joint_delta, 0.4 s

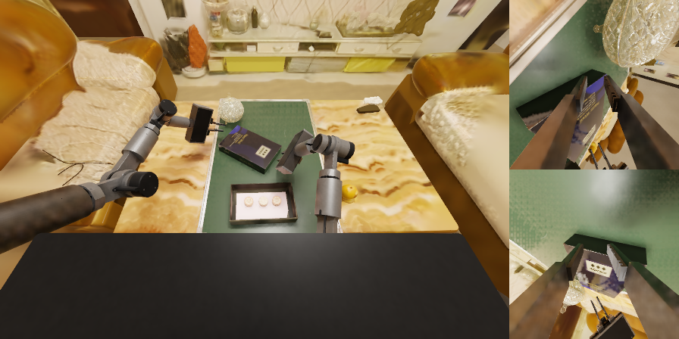R joints 125 -122 -70 -79 -23 78 109, 605 -126 76, 48 18 -86, -79 51 -34, 32. L joints -136 -101 89 -41 -32 52 -43, 784 157 77, 51 -59 -62, 53 -35 77, 24. Torso joints 321. Base. Camera 146 -1 696, 53 -1 -84, 0 -100 1

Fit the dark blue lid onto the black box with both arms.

R482525481561523439527499 L519500496542479445538498 B500500500
